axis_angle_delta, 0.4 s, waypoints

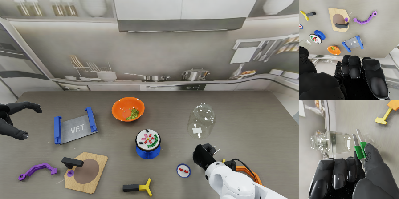R 438 -263 58, 38 -55 -74, -82 -57 0, 25, tips -21 -132 176, -20 -174 175, -13 -137 112, 1 -131 102, 13 -132 90. L 370 332 311, -4 -63 -78, 93 27 -27, 94, tips -39 102 184, -38 216 180, 2 139 117, 13 138 107, 27 128 86. Camera 118 -33 696, 71 2 -70, 2 -100 -1

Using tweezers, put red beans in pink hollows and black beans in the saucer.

right position: -0.3 2.3 2.3; rotation: 0.48 -0.01 -0.88 16.8; gripper: 2.4
left rotation: -0.39 -0.28 -0.87 0.1
